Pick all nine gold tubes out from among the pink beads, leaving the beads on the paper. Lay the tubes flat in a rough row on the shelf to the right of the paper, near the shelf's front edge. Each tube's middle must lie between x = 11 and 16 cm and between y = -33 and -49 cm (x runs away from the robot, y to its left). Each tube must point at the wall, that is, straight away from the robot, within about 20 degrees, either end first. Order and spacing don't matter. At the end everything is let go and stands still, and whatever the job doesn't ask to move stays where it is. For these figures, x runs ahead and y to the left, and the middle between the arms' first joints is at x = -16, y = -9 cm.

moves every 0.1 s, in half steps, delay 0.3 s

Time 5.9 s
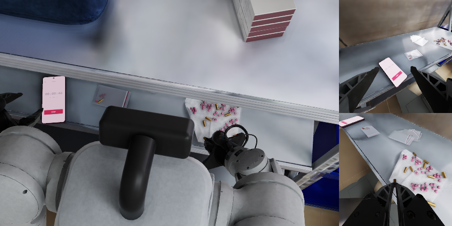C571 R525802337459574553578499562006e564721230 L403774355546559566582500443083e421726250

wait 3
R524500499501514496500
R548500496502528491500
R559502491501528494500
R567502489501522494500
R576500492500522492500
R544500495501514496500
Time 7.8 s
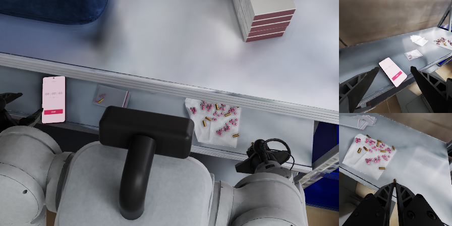C571 R563803333496576565596486523006e557717219 L403774355546559566582500443083e421726250

R576508490501522494500
R546504496501514496500
R549504498503516495500
R558506496503522493500
R560506495501522494500
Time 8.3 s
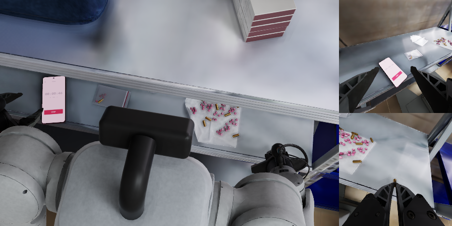C571 R577804331509575565598482508006e554718219 L403774355546559566582500443083e421726250

R547504498503524493500
R542504497502530491500
R520504498501520494500
R507506503502506498500
R505514503
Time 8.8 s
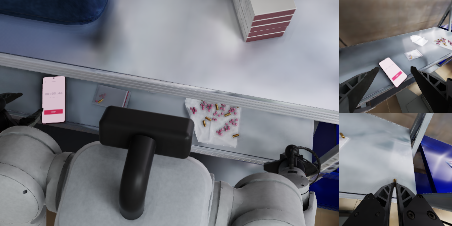C571 R590805329526573563596476488006e550720220 L403774355546559566582500443083e421726250

R502510502500500500514
R498502502500500500506
R498500502
hold
R498500502
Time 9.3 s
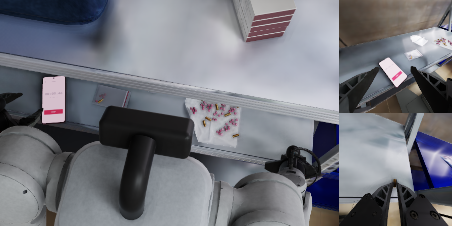C571 R592807329531573561595474482013e547722222 L403774355546559566582500443083e421726250

R498500502
R498500502
R498480502
R498458502
R502468500
R503490497
R501502496
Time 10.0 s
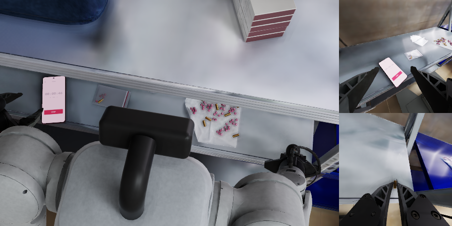C571 R592804329531573561595474483012e547722222 L403774355546559566582500443083e421726250

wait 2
R486502503496486501500
R472502510493472504500
R460502515491468504500
R453502518490468502500
R442500525492472502500
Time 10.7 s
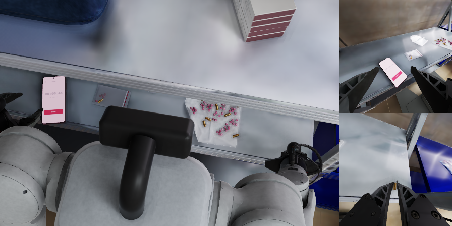C571 R590802330526574562596475490012e550720220 L403774355546559566582500443083e421726250

R435498532495478503500
R430498534495480503500
R456496524498486500500
R454496524498486502500
R440498527495482503500
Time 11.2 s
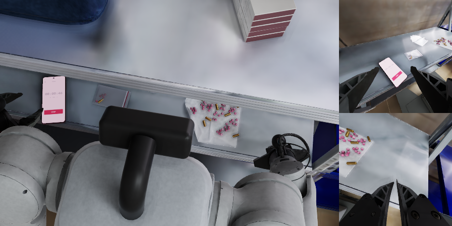C571 R576803335509580560596478515012e559719223 L403774355546559566582500443083e421726250

R430496534497478503500
R456496524498486500500
R456498522496486501500
R440496527496480501500
R433496533497478503500
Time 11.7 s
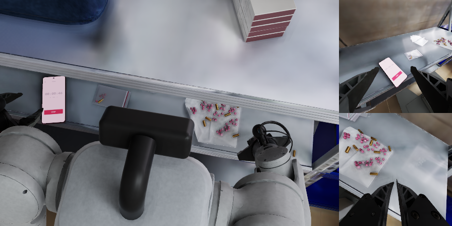C571 R562803341499582557593481530012e563721229 L403774355546559566582500443083e421726250

R433498531493474504500
R433498533493470504500
R460496525496482501500
R469500519496482501500
R457502518493472504500
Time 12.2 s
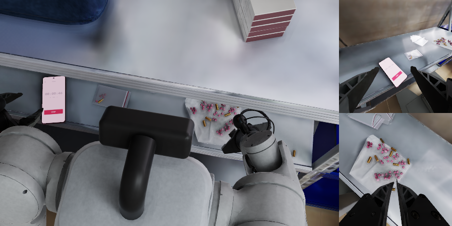C571 R547803347485585551586486549012e567724237 L403774355546559566582500443083e421726250

R460498523492468502500
R466498522492468502500
R473500518493468504500
R479500515492468502500
R485502514492468502500
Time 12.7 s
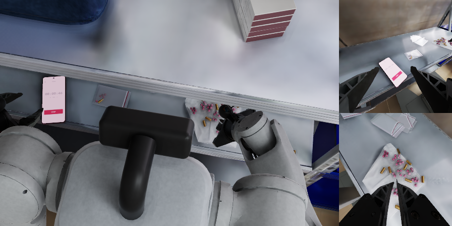C571 R536803351472587540573492568012e573725250 L403774355546559566582500443083e421726250

R485502514493468504500
R492504512496482501500
R492504512
R489506505
R493508504
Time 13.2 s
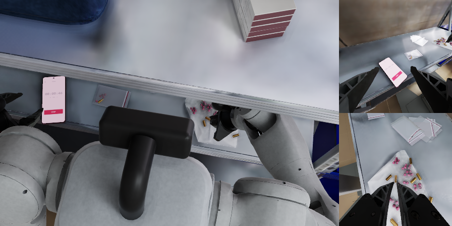C571 R530803353460588524551500586012e578723264 L403774355546559566582500443083e421726250

R499510504
R499510504
R499510504
R500510502
R500506502
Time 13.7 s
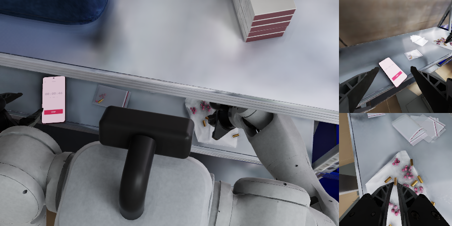C571 R528805354460589523550501587012e577724266 L403774355546559566582500443083e421726250

hold
hold
hold
hold
R500500502500500498494
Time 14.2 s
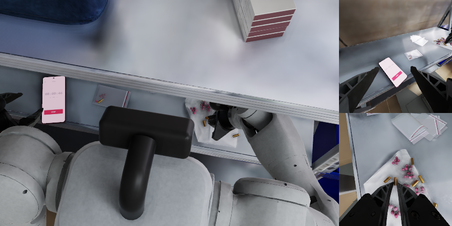C571 R528807354460589523550500587012e576724266 L403774355546559566582500443083e421726250

R500500500500500498494
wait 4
R500482500500500500506
R500464500
R500472502
R500490502
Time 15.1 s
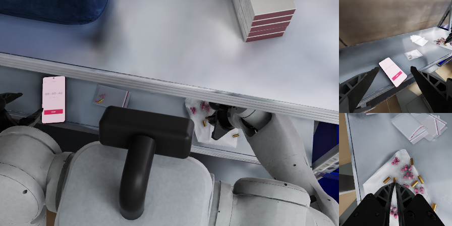C571 R528806354460589523550500587006e576724267 L403774355546559566582500443083e421726250

hold
hold
R517500492500516498500
R534500486501532496500
R548502475503534495500
R559500471503532497500
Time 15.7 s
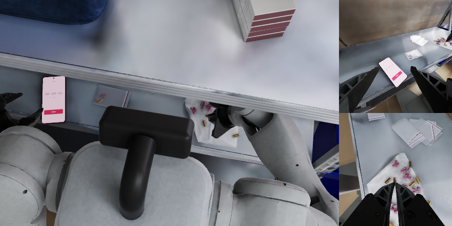C571 R529802354461589524552499586006e578723265 L403774355546559566582500443083e421726250

R546500478502522498500
R546502478499522496500
R558500475501530496500
R544502478502522498500
R542502477502522498500
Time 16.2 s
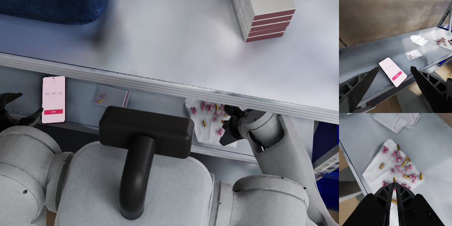C571 R541802349472590534572496569006e577723252 L403774355546559566582500443083e421726250

R558500477503530495500
R544504476502522498500
R544504476502522498500
R558502475501530496500
R546502478500524498500
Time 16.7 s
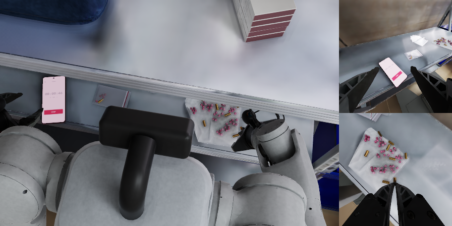C571 R554803344484590541586492550006e573722241 L403774355546559566582500443083e421726250

R545502480502524498500
R560504475503530495500
R544506476502522498500
R546504478502522498500
R560504475503530495500
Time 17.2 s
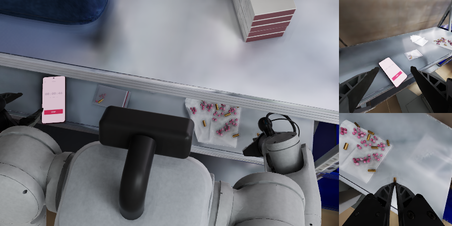C571 R567803338497589545595489529006e567722233 L403774355546559566582500443083e421726250

R546506478501524496500
R542508479500524498500
R549508479501530496500
R537506482501522496500e460512496
R524506487502524498500
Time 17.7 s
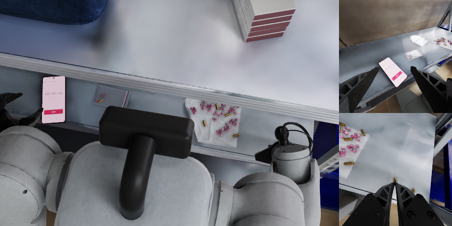C571 R580804333509589545599485508006e559723228 L403774355546559566582500443083e421726250

R526506486501534496500
R515510495502522498500
R507512503
R506508501500500500514
R504502501500500500507
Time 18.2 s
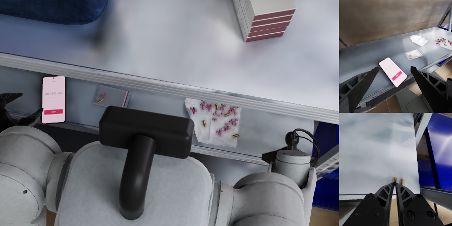C571 R587806329523588542597482484006e548726229 L403774355546559566582500443083e421726250

hold
hold
hold
hold
hold
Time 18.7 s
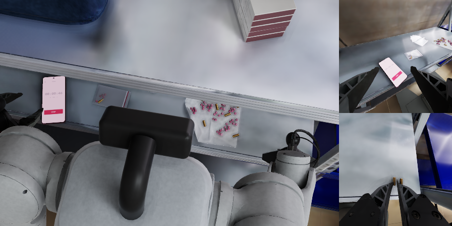C571 R588807329524588542597482483013e547727229 L403774355546559566582500443083e421726250

R500480500
R500458500
R500468500
R500490500
hold
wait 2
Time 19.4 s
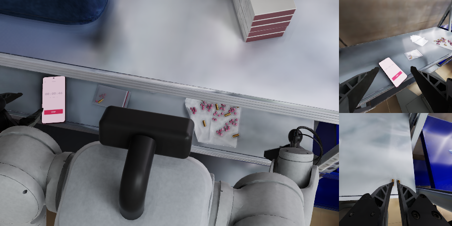C571 R588802329524587543597482482013e548726229 L403774355546559566582500443083e421726250

R483502514500490502500
R466504530501478506500
R454504545503478505500
R452500551503482503500
R446500555503482505500
R469500537502488502500
R467500536502488502500
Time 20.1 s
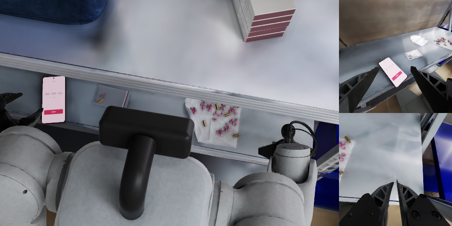C571 R581803335515588546599486494013e552726230 L403774355546559566582500443083e421726250

R455500547501484504500
R449498556503482503500
R451498556503480505500
R448500554504476507500
R471498535503484503500
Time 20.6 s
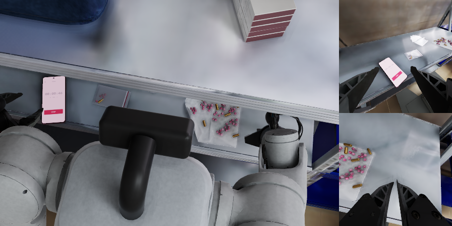C571 R570803347506587549599489507013e556729237 L403774355546559566582500443083e421726250

R473498528503484503500
R464500534503476505500
R467498538503474505500
R474500532503474505500
R479502525503474505500
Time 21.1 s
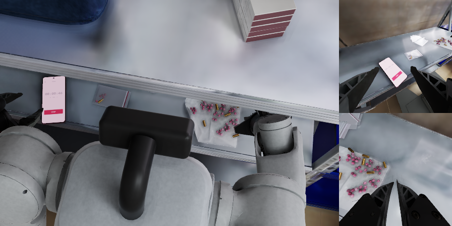C571 R560803357492586551597494525013e561729246 L403774355546559566582500443083e421726250

R482502520501474506500
R483502518501474506500
R487502517503476505500
R490504512503486503500
R494506511
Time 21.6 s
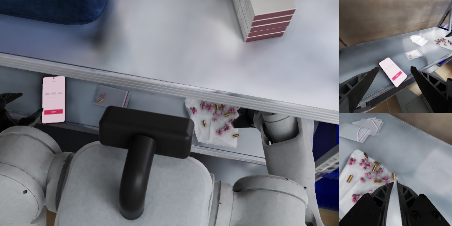C571 R553803363475584549588499547013e569728254 L403774355546559566582500443083e421726250

R493508508
R493508506
R497508503
R499508504
R499510504
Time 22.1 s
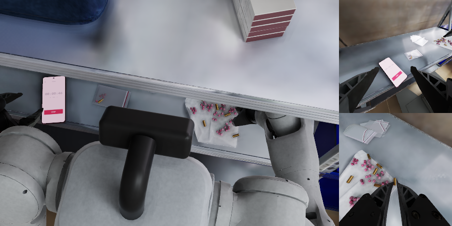C571 R551804366469583547584500555013e572727258 L403774355546559566582500443083e421726250

R498512502
R498506502
hold
hold
hold
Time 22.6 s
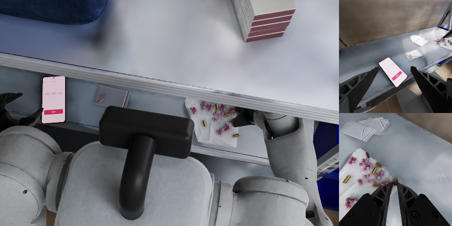C571 R551807366469582547584500555013e571728259 L403774355546559566582500443083e421726250

R498500502500500498493
R500500502500500500493
hold
hold
hold
hold
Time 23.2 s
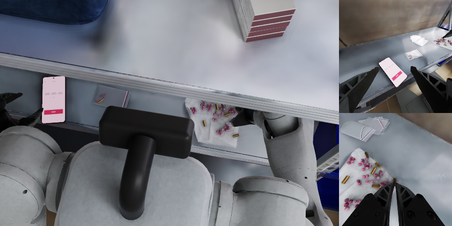C571 R551807366469583547584500555006e571728259 L403774355546559566582500443083e421726250

R500482500
R500464500500500500506
R502472502
R500492498
R501502496
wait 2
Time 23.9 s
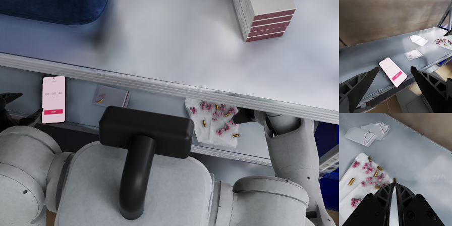C571 R550802367469582547584500555006e572727258 L403774355546559566582500443083e421726250

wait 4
R515500484500514498500
R528500469501530496500
R535502454501530496500
R541502446500526498500
R546500449500522498500
R544502448502522498500
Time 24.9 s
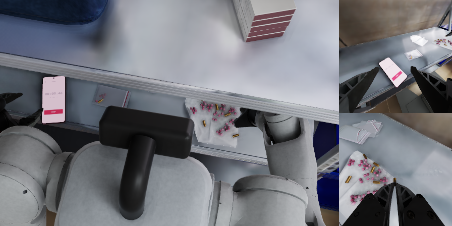C571 R555802362477583551590498543006e569727252 L403774355546559566582500443083e421726250

R548504447501524496500
R544506448500524498500
R544504449500524498500
R548506447501524496500
R544506449501522496500
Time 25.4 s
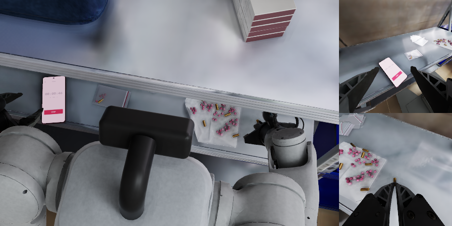C571 R567803349491583555597495523006e563726237 L403774355546559566582500443083e421726250

R544508448500526498500
R545508451500526498500
R533508462500520498500
R527506472501524496500
R523504475501532496500
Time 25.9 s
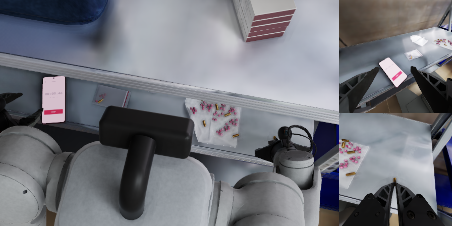C571 R579804336505583556600493501006e555724227 L403774355546559566582500443083e421726250

R511504483502520498500
R503508497
R506512499
R504510499498502500514
R500504502500500500506
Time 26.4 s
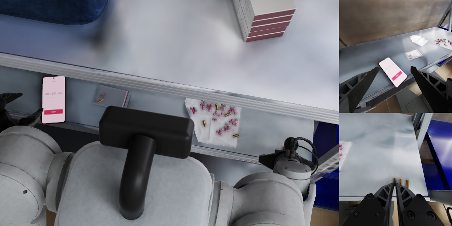C571 R584806330518582554598490482006e546724224 L403774355546559566582500443083e421726250

hold
hold
hold
hold
hold
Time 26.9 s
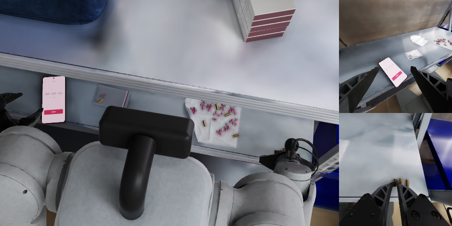C571 R585807330518582554598490482012e546724225 L403774355546559566582500443083e421726250

R500478500
R500458500
R502468502
R502488502
hold
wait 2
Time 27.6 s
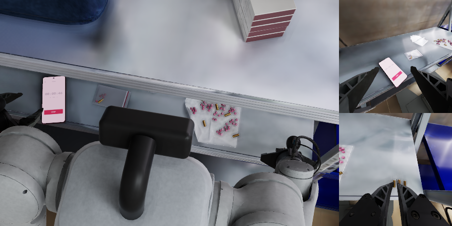C571 R585802330518582554598490482012e547723223 L403774355546559566582500443083e421726250

R487500507498486500500
R475502516498472502500
R457502528498470502500
R446504536498476500500
R436502545500478502500
R459500529500486502500
R461500529500486500500
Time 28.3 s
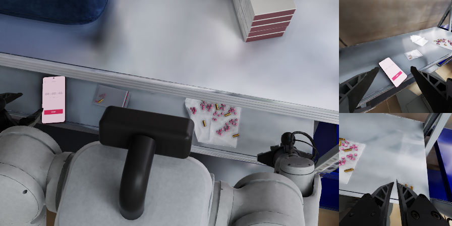C571 R578802334508583555600491499012e553722224 L403774355546559566582500443083e421726250

R449502538500480500500
R436500545500476502500
R461500529498486502500
R461500529498486502500
R449500538500480500500
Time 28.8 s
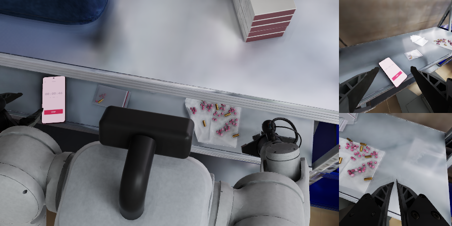C571 R565803343497583556598492516012e557725230 L403774355546559566582500443083e421726250

R438498544500476500500
R459498529500486502500
R462498531500486502500
R448502536498480500500
R442498545500476500500
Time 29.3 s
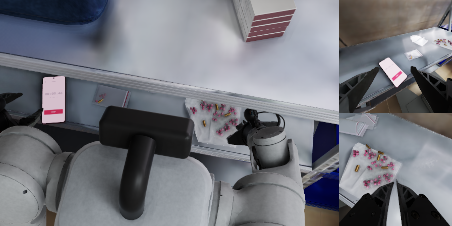C571 R553803351488583554595494531012e562727239 L403774355546559566582500443083e421726250

R440498544500472502500
R440498544500468502500
R466498530500478500500
R473498526500478500500
R463502526500470502500
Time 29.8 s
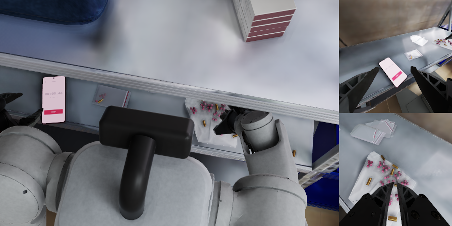C571 R539803360475584549586496550012e565729250 L403774355546559566582500443083e421726250

R464500530500466502500
R469500527498466500500
R476500524500466500500
R480500521500466502500
R487504515498466500500
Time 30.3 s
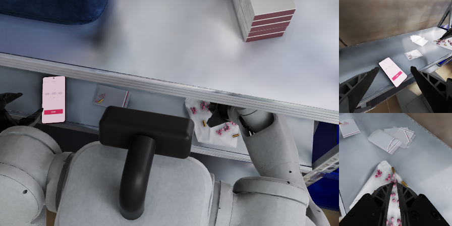C571 R529803366461583540570499571012e570728264 L403774355546559566582500443083e421726250

R489502517500466500500
R491504514500482500500
R492506512
R491508506
R493506506
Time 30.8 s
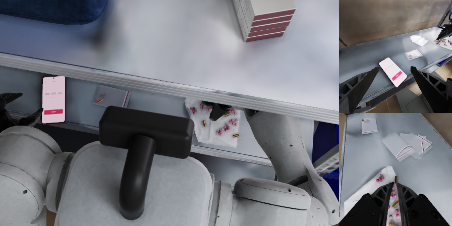C571 R524803370450583526546500589012e572726277 L403774355546559566582500443083e421726250

R497508505
R499510504
R501510504
R498510502
R498506502
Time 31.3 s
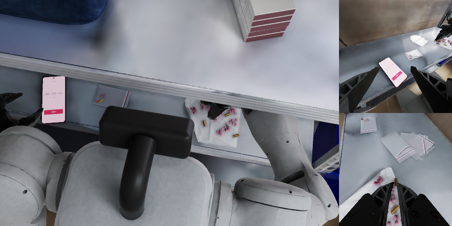C571 R523805370450583525546501589012e571726280 L403774355546559566582500443083e421726250

hold
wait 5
R500500500500500500494
R500500500500500500494
hold
hold
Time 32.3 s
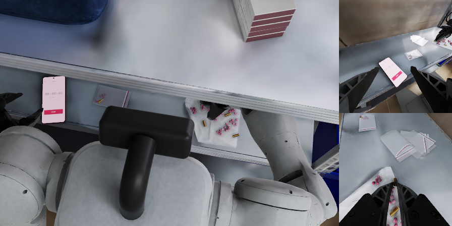C571 R522807371450583525546500589010e570726280 L403774355546559566582500443083e421726250

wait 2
R500482500500500500506
R500464500
R500472500
R500490500
hold
